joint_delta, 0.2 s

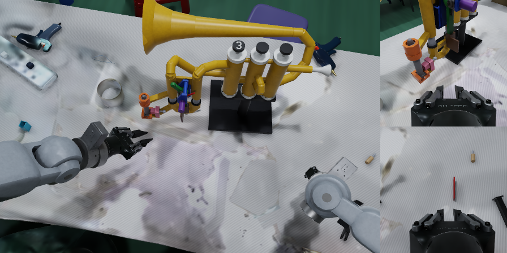R joints -24 36 -44 115 116 7 81, 447 -268 79, 44 -24 -86, -55 -84 -4, 19. L joints 97 17 -16 -120 -78 -1 -1, 432 257 169, 58 -45 -68, -64 -77 -4, 24. Camera 95 58 1046, 41 9 -91, 21 -98 0

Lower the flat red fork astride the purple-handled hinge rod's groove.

R500503496490500498507501 L515494480508495512506501
